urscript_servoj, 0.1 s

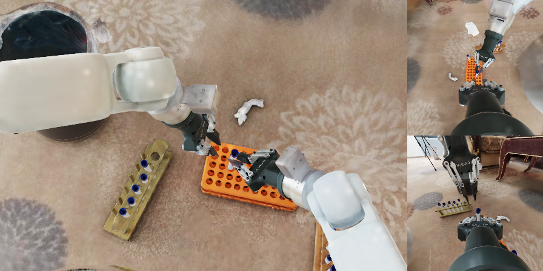R joints -44 67 -12 80 4 -20 -36, 458 41 185, 28 70 -66, 93 -38 0, 12. L joints -1 -45 59 -93 -28 37 37, 445 73 248, 7 -39 -92, -99 -11 -3, 25. Camera 87 -15 1212, 36 12 -92, 31 -95 0
servoj([-0.7747, 1.1618, -0.2047, 1.4045, 0.0649, -0.3534, -0.6346]) # right
rq_move(226) # right
servoj([-0.0137, -0.7904, 1.0311, -1.6183, -0.4936, 0.6466, 0.6372]) # left
rq_move(192) # left

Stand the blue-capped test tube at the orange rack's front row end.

servoj([-0.7769, 1.1872, -0.2223, 1.3764, 0.0466, -0.3538, -0.6157]) # right
rq_move(255) # right
servoj([0.0477, -0.6729, 1.0312, -1.7034, -0.5745, 0.5729, 0.5202]) # left
rq_move(190) # left
